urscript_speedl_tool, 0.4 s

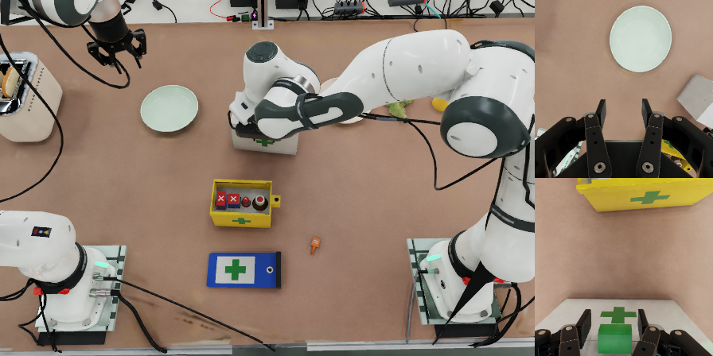R -11 945 597, 0 100 0, -99 0 12, 55. L -366 741 689, 0 100 0, 94 0 35, 49. Camera 1070, 0 90 44, 100 0 0

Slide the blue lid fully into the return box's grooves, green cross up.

speedl(in_tool([0.023, -0.007, -0.115, 0.00, 0.00, 0.00]), a=5) # right
rq_move(97) # right
speedl(in_tool([0.000, 0.000, 0.000, 0.00, 0.00, 0.00]), a=5) # left
rq_move(112) # left
